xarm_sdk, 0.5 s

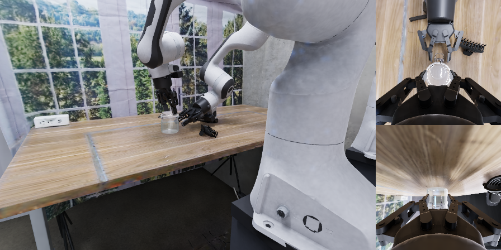R 599 122 39, -4 90 -44, -100 -4 1, 51. L 600 175 97, 2 -27 -96, -100 -6 0, 62. Camera -155 570 250, 81 -52 -25, -54 -84 0
right.set_servo_cartesian([598.6, 121.7, 39.4, 179.3, 64.0, -88.3])
right.set_gripper_position(510)
left.set_servo_cartesian([600.3, 175.4, 96.6, -179.8, -15.8, -86.6])
left.set_gripper_position(616)

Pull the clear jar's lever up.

right.set_servo_cartesian([598.9, 119.9, 40.0, 179.8, 63.9, -87.8])
right.set_gripper_position(512)
left.set_servo_cartesian([597.6, 175.5, 88.5, -180.2, -15.2, -86.4])
left.set_gripper_position(499)
